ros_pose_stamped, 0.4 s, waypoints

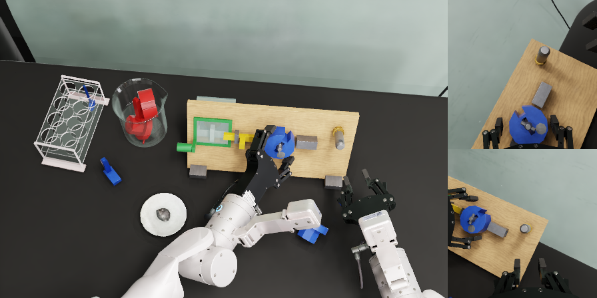R 594 -209 110, 94 33 -10, 35 -88 33, 26. L 647 -68 103, 91 -39 -13, -34 -52 -78, 71. Camera 192 -28 1007, 44 6 -90, 13 -99 0
right_pose: {position: {x: 0.5942, y: -0.2090, z: 0.1103}, orientation: {x: -0.700, y: -0.245, z: -0.671, w: 0.002}}
right_gripper: {position: 0.0260}
left_pose: {position: {x: 0.6471, y: -0.0678, z: 0.1033}, orientation: {x: -0.595, y: 0.462, z: -0.637, w: 0.164}}
left_gripper: {position: 0.0707}

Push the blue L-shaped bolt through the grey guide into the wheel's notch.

right_pose: {position: {x: 0.5942, y: -0.2090, z: 0.1103}, orientation: {x: -0.700, y: -0.244, z: -0.671, w: 0.002}}
left_pose: {position: {x: 0.5938, y: -0.0344, z: 0.1168}, orientation: {x: -0.627, y: 0.464, z: -0.607, w: 0.153}}
left_gripper: {position: 0.0302}
